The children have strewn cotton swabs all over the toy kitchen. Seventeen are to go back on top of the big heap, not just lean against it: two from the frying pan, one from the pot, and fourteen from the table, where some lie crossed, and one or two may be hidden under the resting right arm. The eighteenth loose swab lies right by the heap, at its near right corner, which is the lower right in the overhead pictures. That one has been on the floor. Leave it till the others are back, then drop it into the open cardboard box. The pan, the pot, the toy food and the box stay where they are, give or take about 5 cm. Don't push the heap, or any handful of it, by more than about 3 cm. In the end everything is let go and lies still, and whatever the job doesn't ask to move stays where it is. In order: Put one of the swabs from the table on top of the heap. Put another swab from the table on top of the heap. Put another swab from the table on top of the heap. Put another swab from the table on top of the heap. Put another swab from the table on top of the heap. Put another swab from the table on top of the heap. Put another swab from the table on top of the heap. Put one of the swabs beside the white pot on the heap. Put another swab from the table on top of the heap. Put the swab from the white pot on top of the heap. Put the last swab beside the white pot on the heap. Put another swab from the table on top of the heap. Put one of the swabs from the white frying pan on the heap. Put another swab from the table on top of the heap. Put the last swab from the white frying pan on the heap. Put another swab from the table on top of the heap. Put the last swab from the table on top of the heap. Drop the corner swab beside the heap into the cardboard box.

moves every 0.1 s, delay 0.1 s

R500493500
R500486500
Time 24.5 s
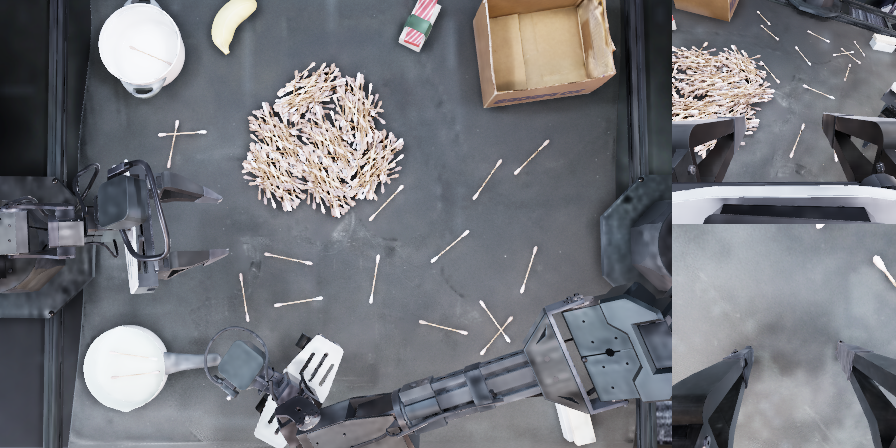C587 R482714211477596518556498583064 L465679261589545505483522596064

R504471501500499500460
R507457501499498500460
R522454503497496499472
R536461506496494497492
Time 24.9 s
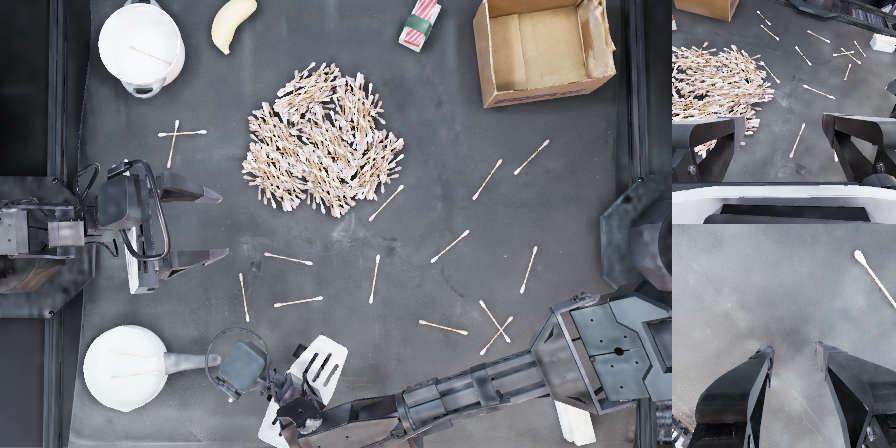C587 R485709212481596519554494584027 L465679261589545506483522596064

R556475512495490494500
R568483516494488493500
R576487518493488492500
R579490519492488491500
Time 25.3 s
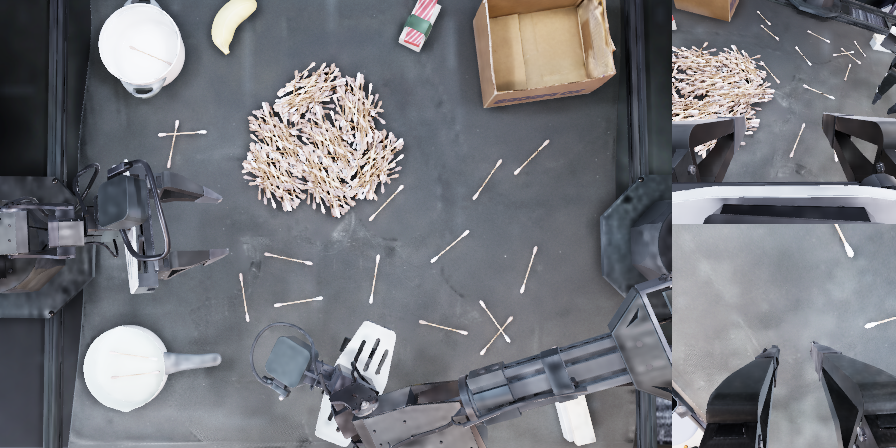C587 R506703216489599512540493591023 L465679261589545506483522596064

R573496517492489492500
R566501516493490493500
R548514511495493495500
R533523508496496497500
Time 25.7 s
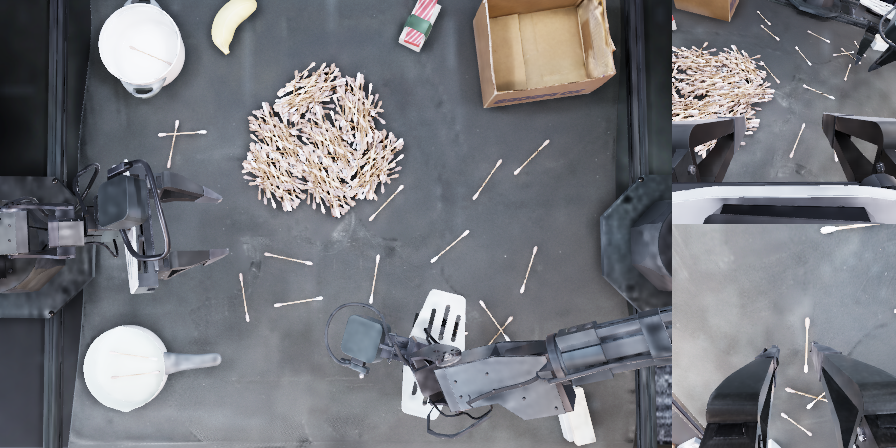C587 R531703222499600504525496597023 L465679261589545506483522596064

R516524504497499499500
R506519503
R500510502
R500506502
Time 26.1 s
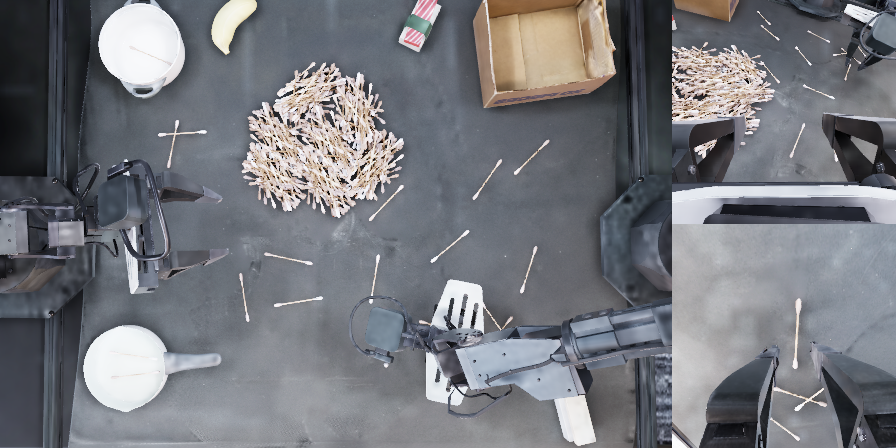C587 R537710223500600501521499598023 L465679261589545506483522596064

R501504502
R501504502
R501503501
hold
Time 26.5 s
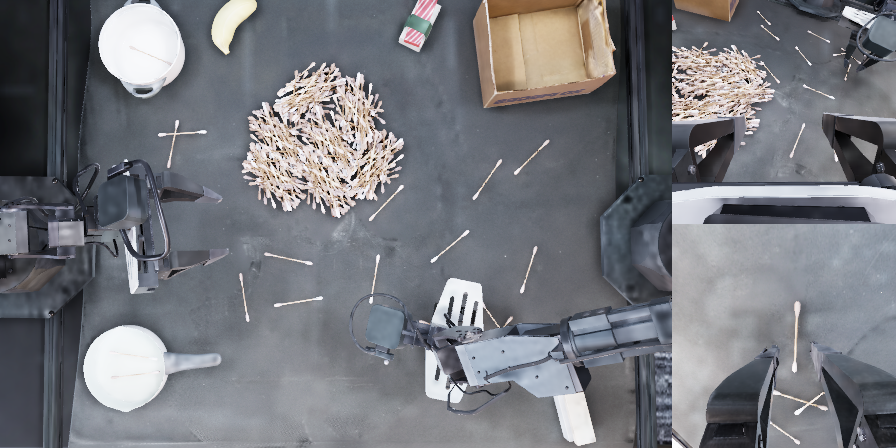C587 R538711224500600501522499598023 L465679261589545506483522596064

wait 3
R500501502500502500500
R500503503500503499500
R499503503
R499503501
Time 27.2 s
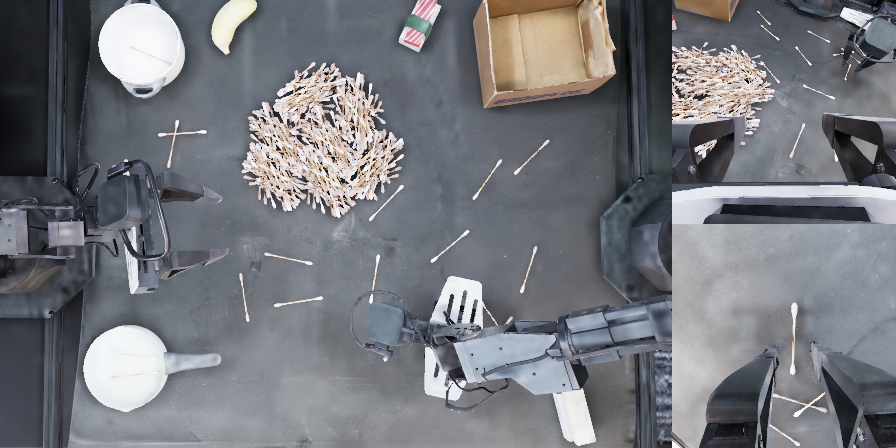C587 R538712225501600501523499597023 L465679261589545506483522596064

R500503500
R499503499
R499503499
R500503500
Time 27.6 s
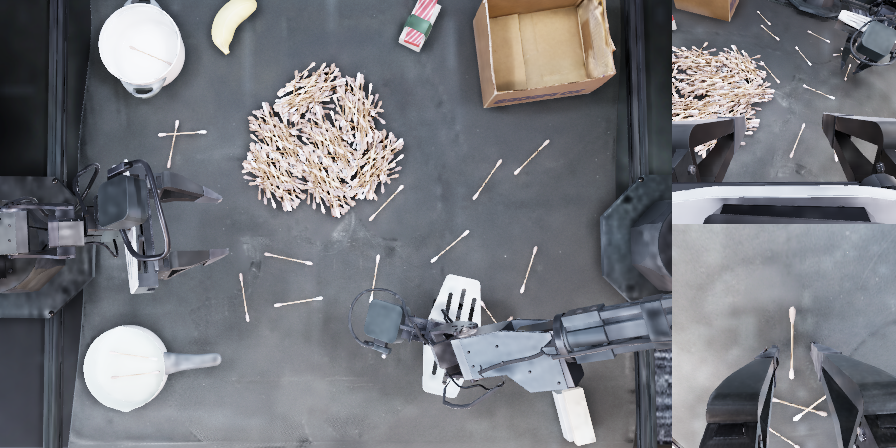C587 R538713225502600501524499597023 L465679261589545506483522596064

R500503500
R500503500
R500502500
R500503500
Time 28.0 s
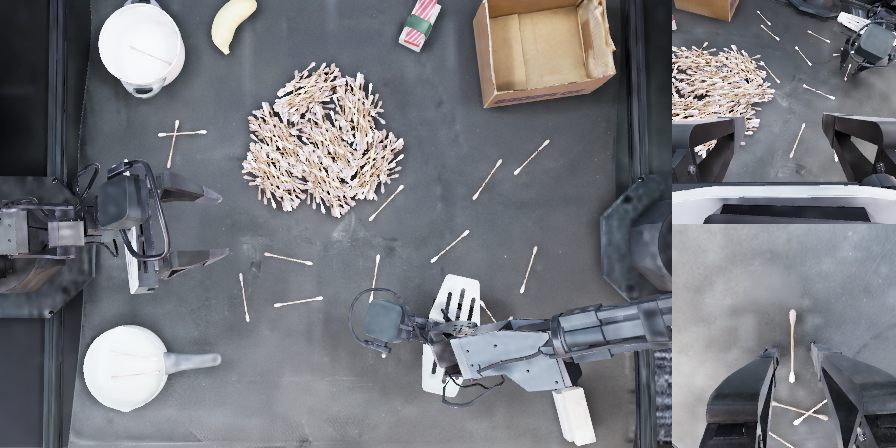C587 R538714225502600501524499597023 L465679261589545506483522596064

R499503500
R500500500500500500500
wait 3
R500501500
R500502500
R500502500500500500477
R500502500500500500477
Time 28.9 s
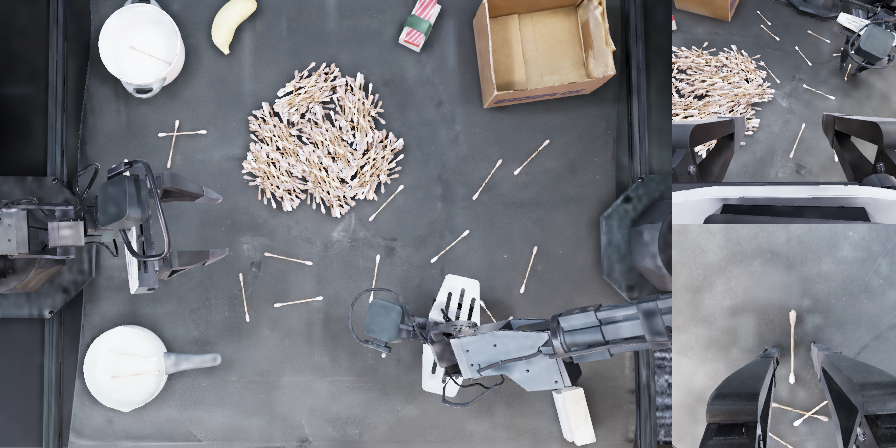C587 R538714225501600501524499597017 L465679261589545506483522596064

R501500499500500500489
hold
hold
hold
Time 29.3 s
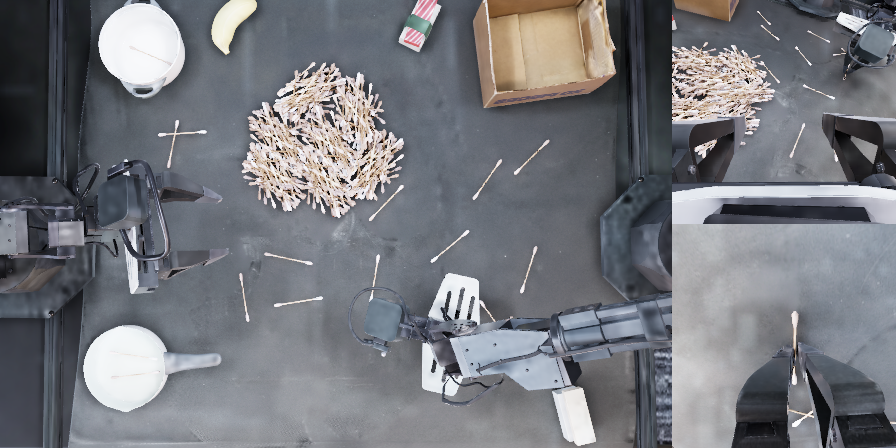C587 R537714225501600501524499597001 L465679261589545506483522596064

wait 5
R500493499 L501501500501501501464
R500486499 L502502499503502503464
R499470504500501500499 L505506498509506507478
R493455507 L509509496513509511500
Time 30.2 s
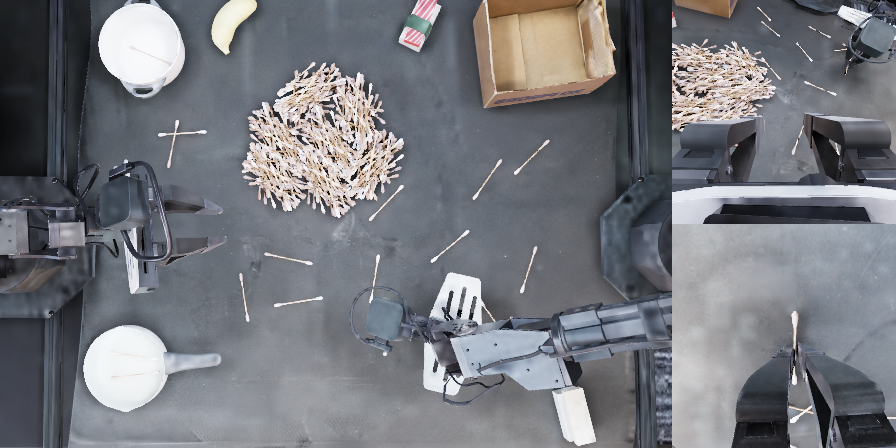C587 R539713226503600502524498597001 L464681261588548506483519597031

R482455523499504503499 L513512492520516517500
R475462537499507503499 L514516487525521522500
R468475556499510503499 L513519482527528526500
R464484568500511503499 L511520478526532528500
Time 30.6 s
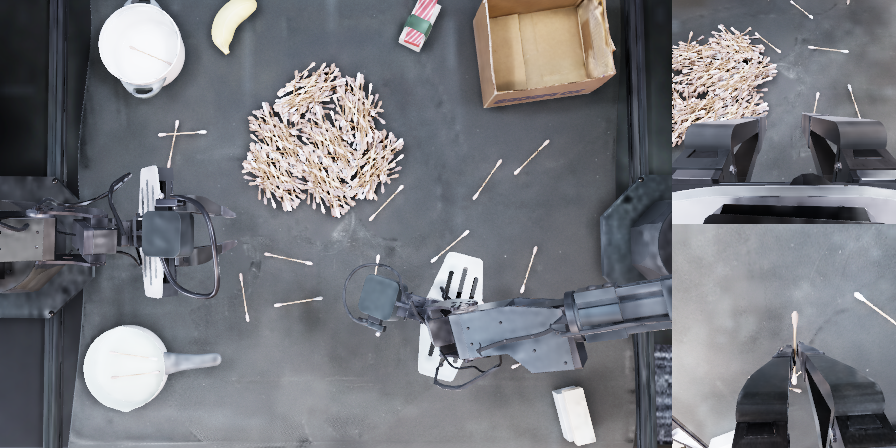C587 R535702235504600501529498596001 L467687259575566505502491600029

R461490575500512503500 L507520473523535529500
R461494577500513502499 L505518470522538529500
R461495577500512502499 L501516467519541529500
R462495576500512502499 L498514466517543529500
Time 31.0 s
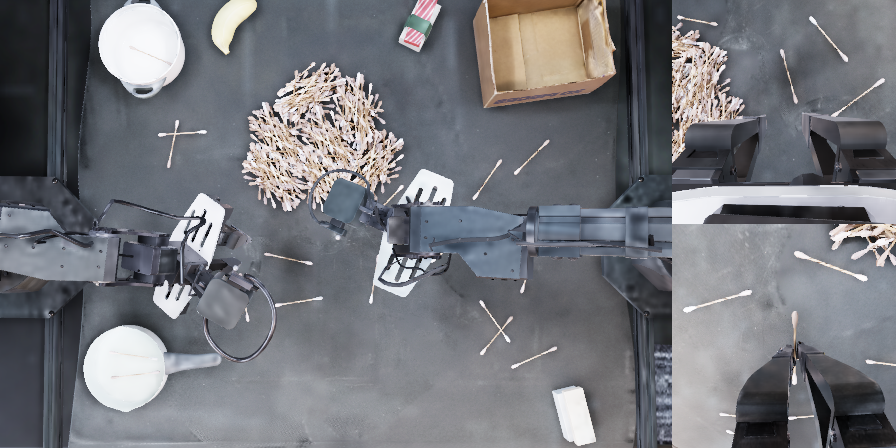C587 R523701260504600500543498590001 L468696251545589500552473581029

R467494565500510502499 L495512465513543527500
R471493555501508502499 L494511466509541525500
R478498535501505502499 L494513471506534520500
R484502521501503502499 L494516476503528516500
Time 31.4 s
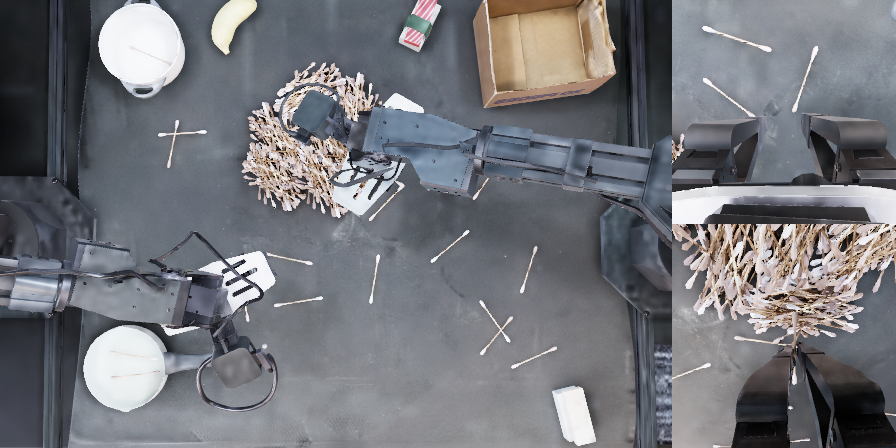C587 R514702281504600499554498584001 L466702241511599500592490539029

R489507509 L497515483501518509500
R492510505 L500514487500511505500
R493506504501500503500 L503508492500505501500
R496502503 L504504493499503499500
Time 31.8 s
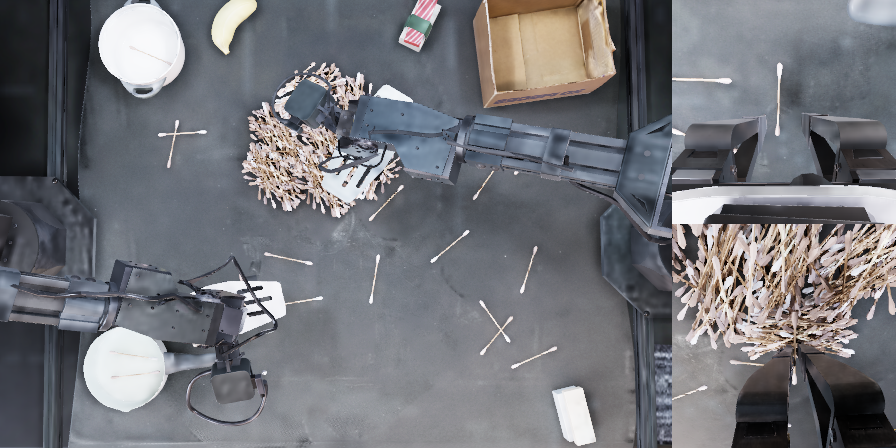C587 R511706284503600500555499584001 L463710237498600501598502519029

R498499503 L504499495
R499498503 L503497496
R499498502 L502496495
R499497503 L501496496
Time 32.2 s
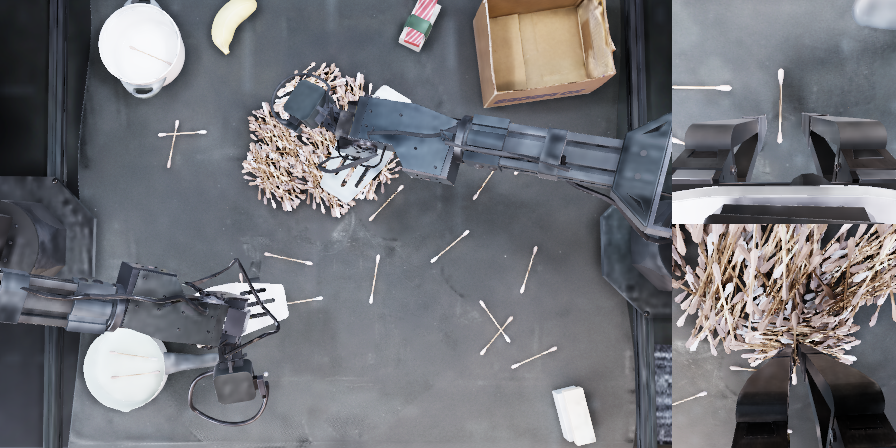C587 R511707284503600500555499584001 L464711236498600500598502518029

R499497502 L501496496
R499497502 L501496496
R499497501 L501496497
R499497501 L501497498
R499497501 L501497499
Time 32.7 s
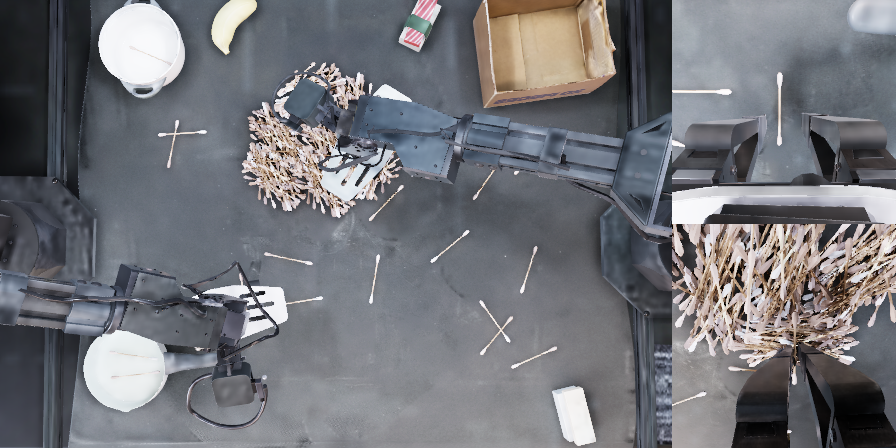C587 R511707284503600500555499583001 L464711235498600500599502517029

R499497500 L501498500
R499497500
R499497500
R499497500
R499497500
R499497500
R498498500
hold
R499498500
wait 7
L501503500
L502506500
L501507500
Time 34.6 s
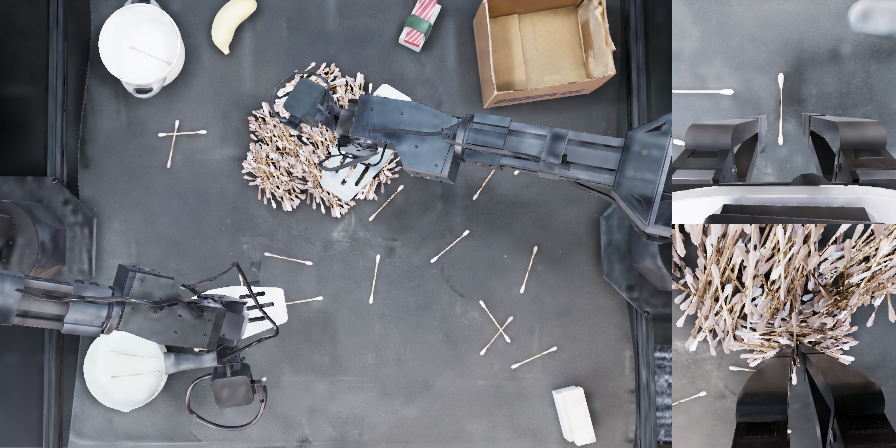C587 R511706284502600500555499584001 L464710235499600500599501517029

L501507500
L500508501
L499508501
L498508500
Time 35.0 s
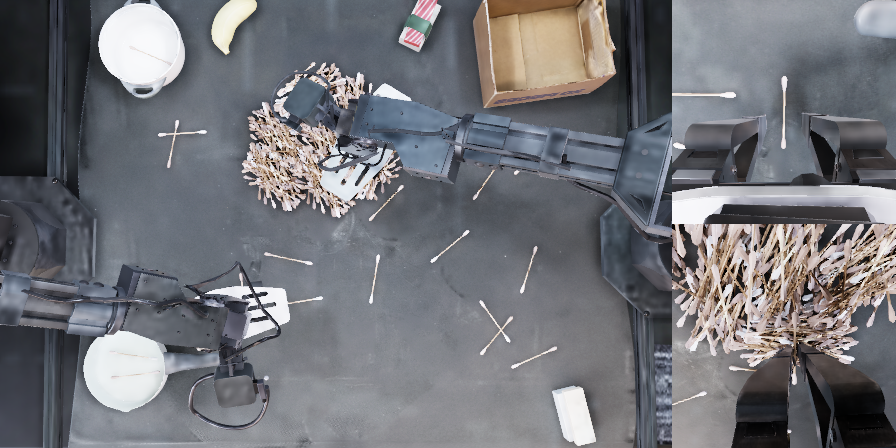C587 R511706284502600500555499584001 L465711235500600500599500517029

L498508501
L497508501
L496508502
L496508502
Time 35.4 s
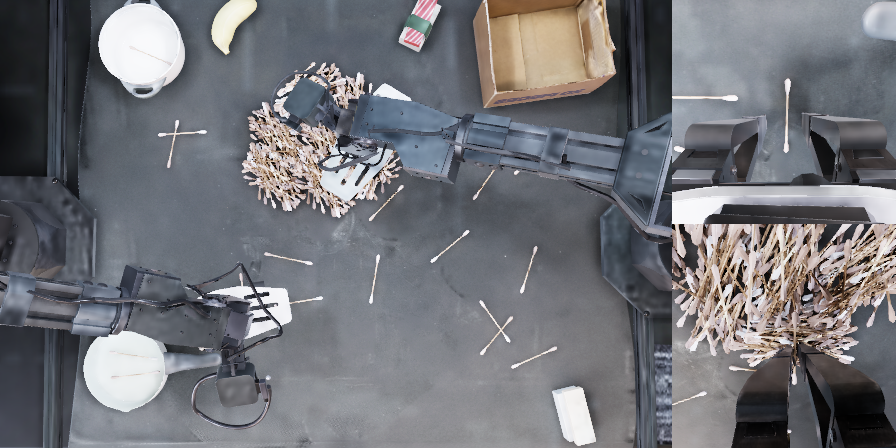C587 R511706284502600500555499584001 L466712235500600500599500517029

L495509502
L495509502
L495509502
L494509502
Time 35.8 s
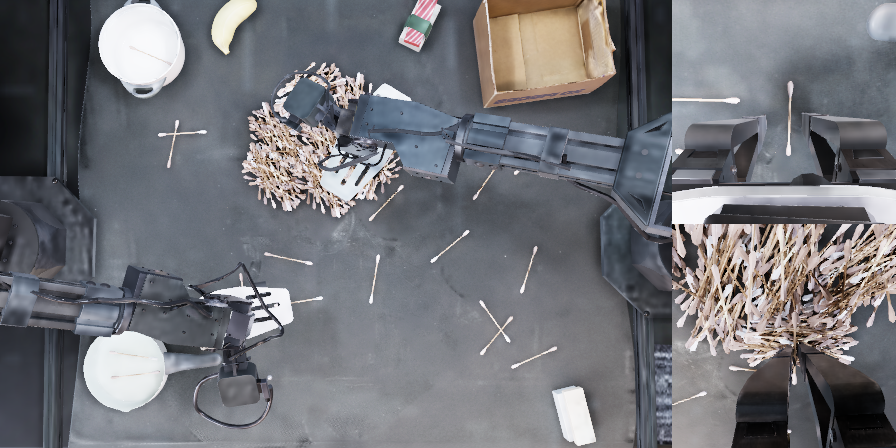C587 R511706284502600500555499584001 L466713235501600499599499517029

L494509502
L494509502
L493509502
L493510503
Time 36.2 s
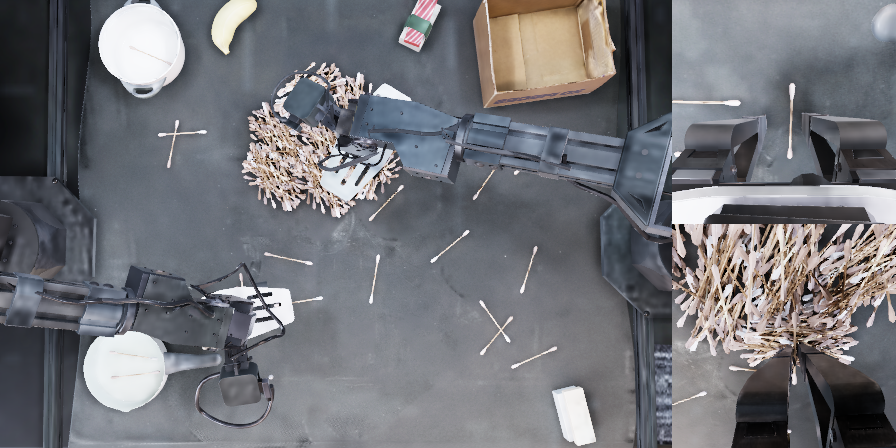C587 R511706284502600500555499584001 L467714235501600499599499517029

L500500500500500500500
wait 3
L499502500
L499502500
L499502500
L499502500
L499502500
L499502500
L499502500
L499503500
L499503500
L499503500
L499502500
L499502500
L499502500
R500499500500500500522 L498503500500500501472
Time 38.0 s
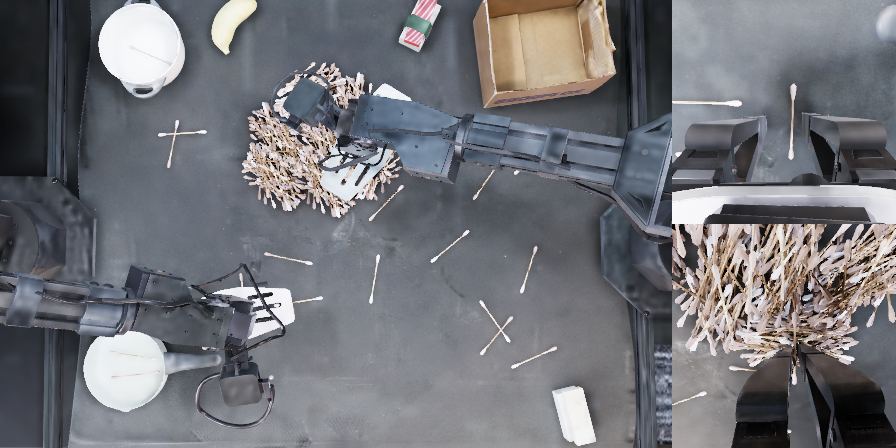C587 R511706284502600500555499584001 L467714234502600499599499517029

R500498500500500500522 L499502500500500500472
R500497500500499500515 L499502501500500500485
R500496500 L496502501
R506489500500495500500 L497502501
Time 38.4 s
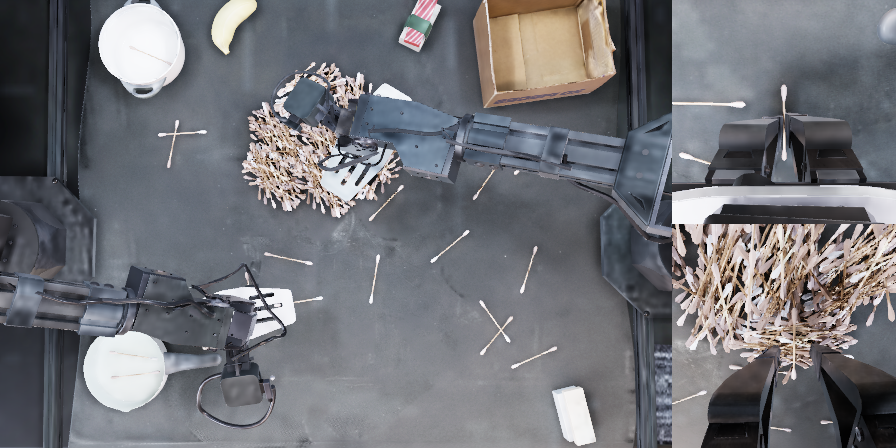C587 R511706284502600500555499584021 L468714234503600499599498517001

R513483500500491500500 L497501501
R531486500500480500500 L497494501
R548494500500472499500 L497487501
R562500500500463499500 L499472505500497501500
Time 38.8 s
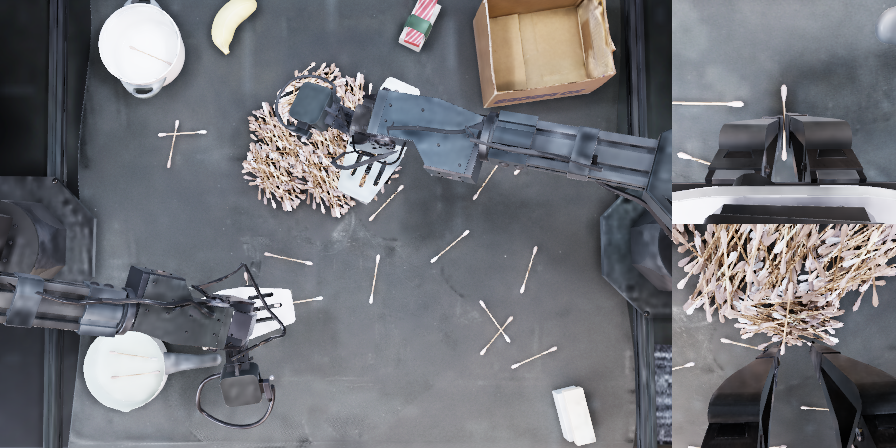C587 R516700284501600500539499592022 L467714234501600499599499517001

R570504499500458499500 L503457508500495499500
R575506498500456498500 L510458523500484498500
R576507498499455498500 L514466537499475498500
R575511497499456497500 L517479556500464499500
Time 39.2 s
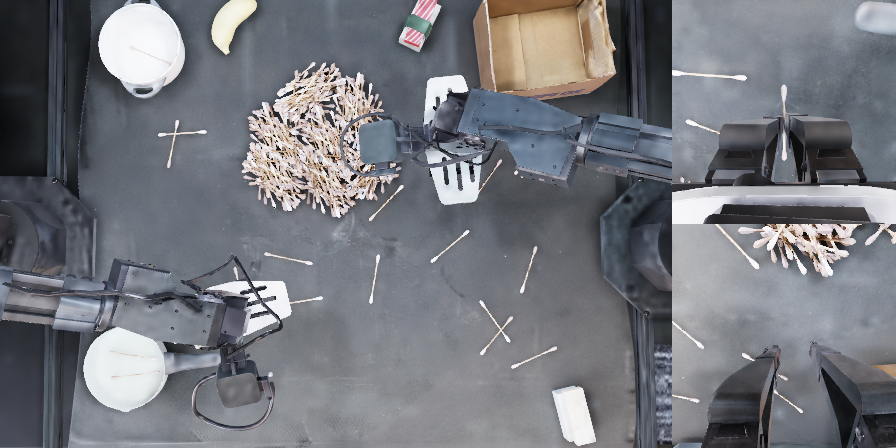C587 R538698285499600501484499599022 L466704238499600500596501527001

R574514496499458497500 L519487566500458499500
R564524496499465497500 L520492571500454500500
R554533496499472497500 L520495573500454500500
R537538495498483496500 L518495563500460500500
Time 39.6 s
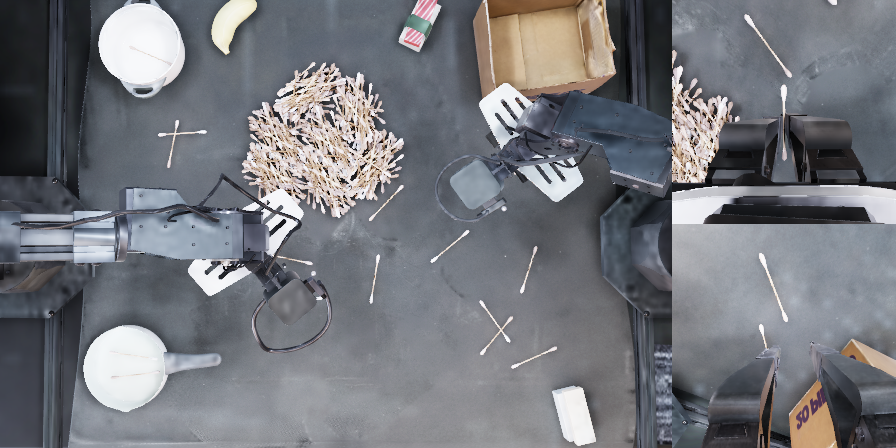C587 R560701286498600502437497578022 L471701260498600499570502571001

R525538495498491496500 L516495553501467499500
R515533495498497496500 L512499535501479499500
R512529494497499496500 L509503522501488498500
R511523494497500495500 L506508511501494498500
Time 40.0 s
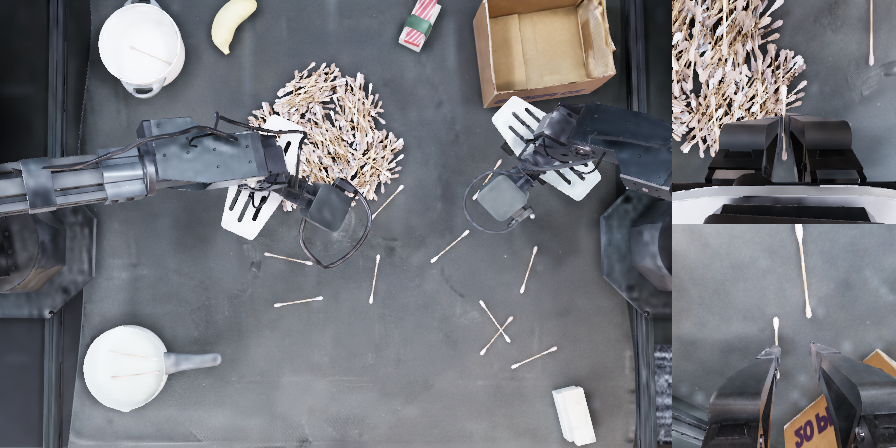C587 R566709286497600503429496570022 L474702276497600499540503591001

R511518494497500495500 L506512507501497498500
R511515494497500495500 L504509505
R511513493496500495500 L501505504
R511513494496500495500 L499502503
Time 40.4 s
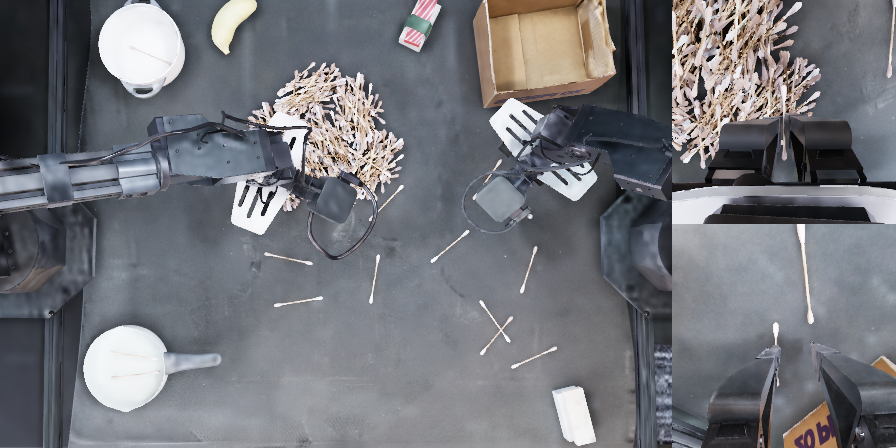C587 R566711286497600503428496570022 L476706278498600499538502592001

R511513494497500495500 L499500504
R511512494497501495500 L500498504
R508508495498500497500 L499498503
R505505497 L499498503
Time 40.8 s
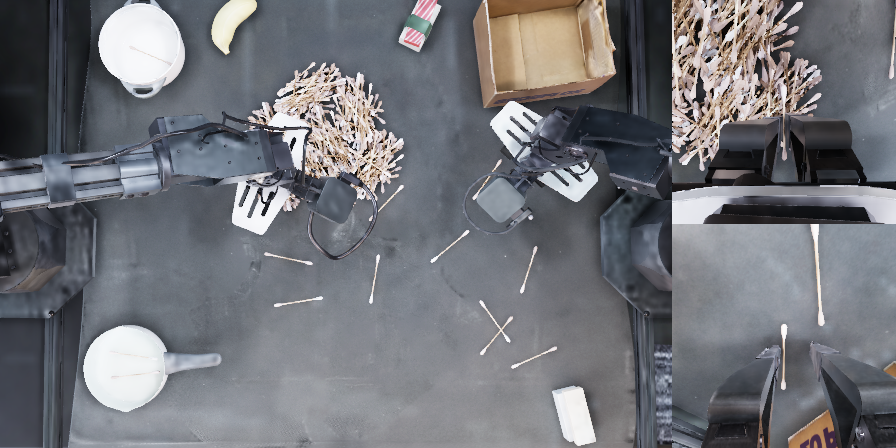C587 R568713285500600501428499569022 L476706278498600499538502592001

R503503498 L499498503
R501502499 L500498503
L500498502
L500498501
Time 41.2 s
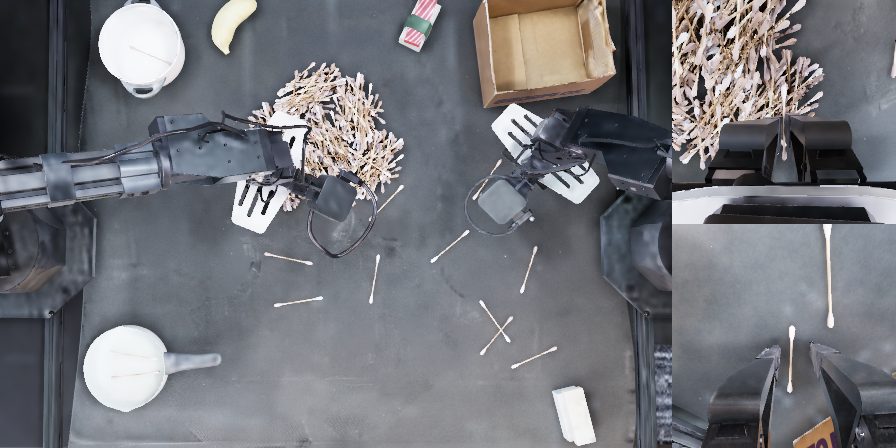C587 R569714284501600500428501570022 L476706278498600499537501593001

hold
L501498501
hold
hold
